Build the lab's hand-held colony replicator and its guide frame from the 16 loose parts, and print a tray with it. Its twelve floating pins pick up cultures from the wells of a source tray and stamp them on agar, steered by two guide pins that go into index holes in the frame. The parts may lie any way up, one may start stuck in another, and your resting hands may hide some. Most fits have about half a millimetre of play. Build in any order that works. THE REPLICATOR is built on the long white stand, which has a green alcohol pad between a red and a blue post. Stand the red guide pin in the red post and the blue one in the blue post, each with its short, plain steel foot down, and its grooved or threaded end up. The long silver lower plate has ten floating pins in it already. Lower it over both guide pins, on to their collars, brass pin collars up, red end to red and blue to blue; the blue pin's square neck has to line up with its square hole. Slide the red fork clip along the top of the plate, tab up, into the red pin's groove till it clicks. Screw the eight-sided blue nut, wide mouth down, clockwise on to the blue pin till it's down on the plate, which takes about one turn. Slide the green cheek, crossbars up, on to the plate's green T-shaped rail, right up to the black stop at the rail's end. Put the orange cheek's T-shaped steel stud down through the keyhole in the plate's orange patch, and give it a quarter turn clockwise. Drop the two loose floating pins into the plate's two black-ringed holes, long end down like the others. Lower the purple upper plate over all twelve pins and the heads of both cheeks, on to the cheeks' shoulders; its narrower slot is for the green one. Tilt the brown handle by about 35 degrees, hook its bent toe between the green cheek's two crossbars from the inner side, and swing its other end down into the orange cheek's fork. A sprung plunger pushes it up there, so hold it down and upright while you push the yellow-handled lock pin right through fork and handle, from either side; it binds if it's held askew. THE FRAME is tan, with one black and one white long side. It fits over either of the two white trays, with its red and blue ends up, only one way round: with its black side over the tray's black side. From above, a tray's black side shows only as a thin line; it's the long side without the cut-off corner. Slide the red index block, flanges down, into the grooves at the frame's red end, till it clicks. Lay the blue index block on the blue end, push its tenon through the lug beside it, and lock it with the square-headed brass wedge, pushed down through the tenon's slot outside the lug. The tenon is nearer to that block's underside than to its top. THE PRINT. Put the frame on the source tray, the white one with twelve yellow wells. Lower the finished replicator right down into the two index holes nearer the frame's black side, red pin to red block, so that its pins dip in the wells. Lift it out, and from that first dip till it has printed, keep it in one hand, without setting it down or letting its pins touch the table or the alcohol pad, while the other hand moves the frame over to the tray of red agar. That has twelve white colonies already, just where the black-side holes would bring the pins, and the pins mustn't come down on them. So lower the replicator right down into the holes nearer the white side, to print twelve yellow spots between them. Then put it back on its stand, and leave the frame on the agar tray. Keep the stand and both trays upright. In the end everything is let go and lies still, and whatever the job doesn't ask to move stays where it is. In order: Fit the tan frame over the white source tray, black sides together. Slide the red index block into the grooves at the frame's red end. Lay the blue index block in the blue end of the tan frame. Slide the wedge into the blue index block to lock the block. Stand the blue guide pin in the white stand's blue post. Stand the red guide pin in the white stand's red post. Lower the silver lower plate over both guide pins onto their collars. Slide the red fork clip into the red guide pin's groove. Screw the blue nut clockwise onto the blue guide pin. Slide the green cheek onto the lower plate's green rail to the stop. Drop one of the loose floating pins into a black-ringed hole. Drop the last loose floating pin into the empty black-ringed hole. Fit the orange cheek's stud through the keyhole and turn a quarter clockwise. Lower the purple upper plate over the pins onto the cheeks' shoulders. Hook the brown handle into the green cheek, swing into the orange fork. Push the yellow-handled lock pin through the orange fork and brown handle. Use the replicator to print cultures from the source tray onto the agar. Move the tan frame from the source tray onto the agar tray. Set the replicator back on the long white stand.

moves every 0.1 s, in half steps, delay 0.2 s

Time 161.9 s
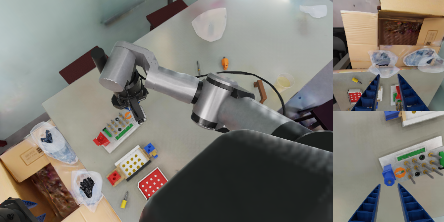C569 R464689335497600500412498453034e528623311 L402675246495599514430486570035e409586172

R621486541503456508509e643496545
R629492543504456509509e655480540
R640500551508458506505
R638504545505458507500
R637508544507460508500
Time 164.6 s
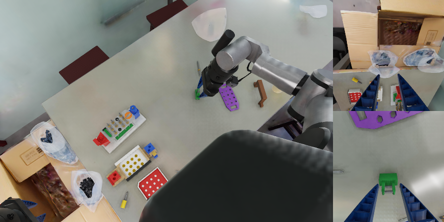C569 R531712358473596499503500400042e590624311 L402675246495599514430486570035e409586172

R497500501500498500483
R497498501500498500489
R497498501500500500489
R498498499500500500489
R498486499
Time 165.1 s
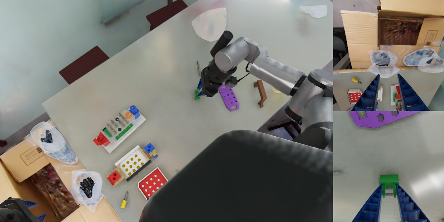C569 R530713358474596499503500400025e589624311 L402675246495599514430486570035e409586172

R498474499
R501470503
R501474503
R502484501
R500492500
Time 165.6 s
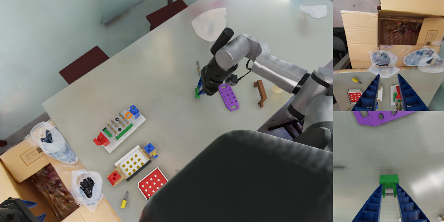C569 R530708358474596499503500400025e590623312 L402675246495599514430486570035e409586172

R501498498
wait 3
R496474496500496500490
R488452492501490498490
R471426486503484499490
R457410478503480499490
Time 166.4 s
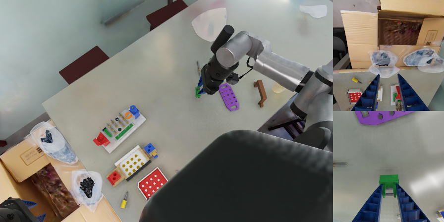C569 R530704357474597498505500400025e591621313 L402675246495599514430486570035e409586172

R426422460503476499490
R403442444502474501490
R386468429500474500490
R384480428500476500490
R379488425502476501490
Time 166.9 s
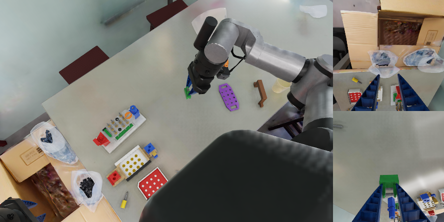C569 R514688347477597494522500403025e586617317 L402675246495599514430486570035e409586172

R381490426502476501490
R380494423502476501490
R381496426502478501490
R384500428499478502490
R386504429499478502490
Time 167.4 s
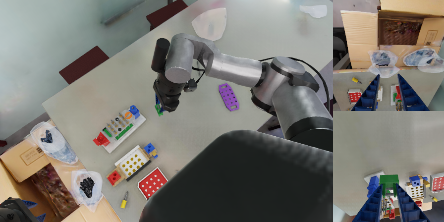C569 R483686326479597490543500410026e562623319 L402675246495599514430486570035e409586172

R397506434500480500490
R404506438500480500490
R416508449502482501490
R425512453502482501490
R442518464500482500490
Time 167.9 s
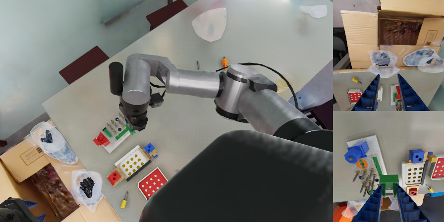C569 R458689310480597486558500418026e538625315 L402675246495599514430486570035e409586172

R454524472500482500490
R469524482500484500490
R476522486499486502490
R488510494499494502490
R495502497
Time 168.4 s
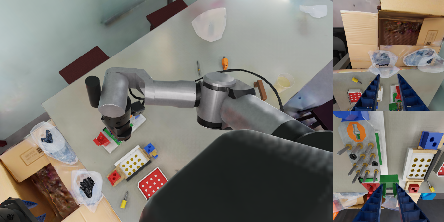C569 R448694304482597482569500428026e526624310 L402675246495599514430486570035e409586172

hold
hold
R496500500
R491502504
R488502510502498501490
R486502511
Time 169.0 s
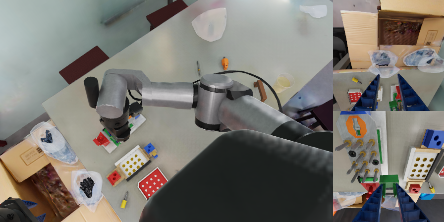C569 R447695304482597482570500428026e524623309 L402675246495599514430486570035e409586172

R486500511
R486500511
R489500512
R495500511
R498500508
